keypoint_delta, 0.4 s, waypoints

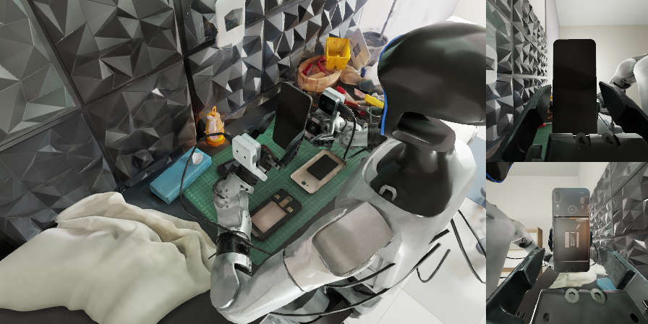R 113 473 465, -64 -52 -56, -67 2 74, 82. L 84 438 440, 62 -52 59, 69 -1 -73, 69. Camera 663, 0 78 62, 100 0 0

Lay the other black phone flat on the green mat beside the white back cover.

R492499502510505492498503493 L500500500491501510510501490
